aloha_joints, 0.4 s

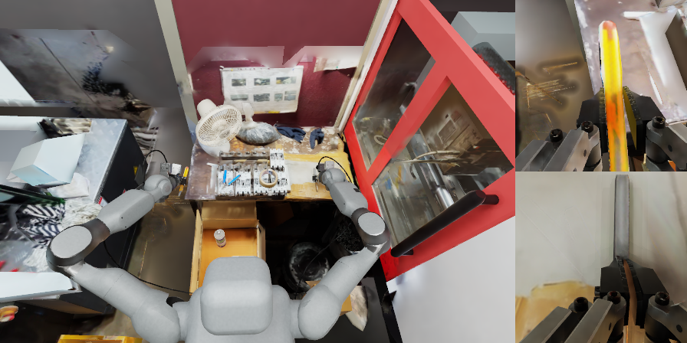R joints 36 43 -95 60 119 -35 9, 726 -404 16, 50 0 -87, 0 -100 0, 7. L joints -69 -38 114 -97 -130 26 -21, 638 297 159, 61 -8 -79, -14 -99 0, 14. Camera -83 -27 1283, 56 -3 -83, -2 -100 3
[-1.211, -0.660, 1.983, -1.701, -2.272, 0.455, -0.372, 0.14, 0.634, 0.757, -1.657, 1.051, 2.079, -0.612, 0.153, 0.07]

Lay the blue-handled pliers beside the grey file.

[-1.211, -0.661, 1.983, -1.701, -2.272, 0.455, -0.372, 0.00, 0.695, 0.745, -1.695, 1.091, 2.111, -0.629, 0.170, 0.38]
